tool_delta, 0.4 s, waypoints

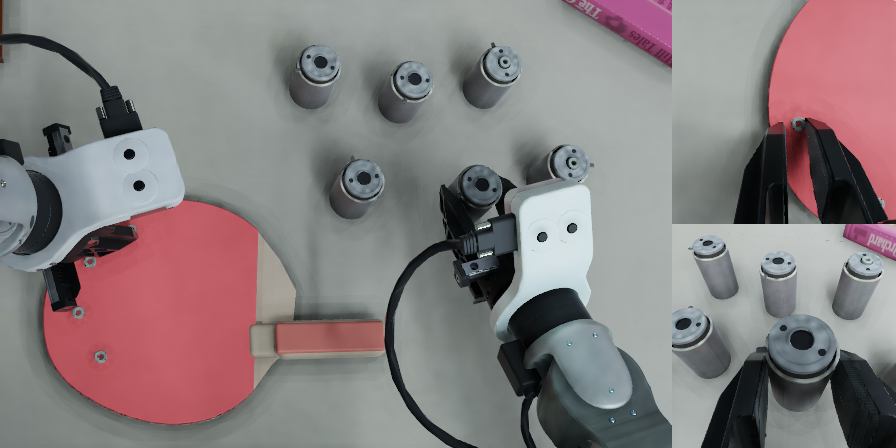R 207 676 203, -28 42 86, 95 1 30, 31. L -27 708 176, 48 86 16, 31 1 -95, 10. Camera 733, 16 96 25, 99 -16 0

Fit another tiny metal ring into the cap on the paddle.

R497454477510502495497 L498501500500500500490
